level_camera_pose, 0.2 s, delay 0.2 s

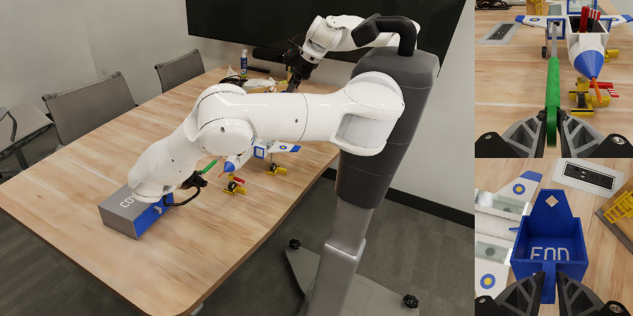R 201 460 1128, -37 91 20, 31 -8 95, 12. L -121 620 813, 43 50 76, 87 0 -49, 7. Camera 744, 0 56 83, 100 0 0
R550615532463591520531492595012 L470655453543550576587500451007

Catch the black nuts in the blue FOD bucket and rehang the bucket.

R548615520466593514522494597000 L470655453543550576587500451000
